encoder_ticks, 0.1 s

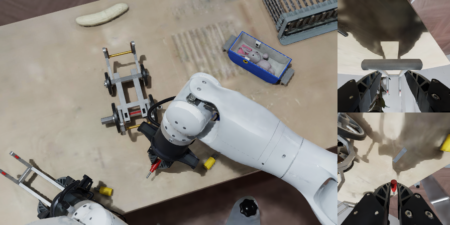R joints -41 -66 30 -79 161 0 -81, 411 -8 61, -10 34 -93, -75 -65 -16, 12. L joints 8 -56 42 -109 59 53 -85, 414 240 53, 57 51 -65, -66 75 0, 52. Camera 175 26 1003, 35 -9 -93, -26 -97 0
1578,1301,2386,1152,3877,2046,1124,12,2135,1414,2528,808,2724,2656,1081,52

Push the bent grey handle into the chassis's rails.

1576,1356,2381,1100,3845,2125,1161,0,2135,1414,2528,808,2724,2656,1081,37
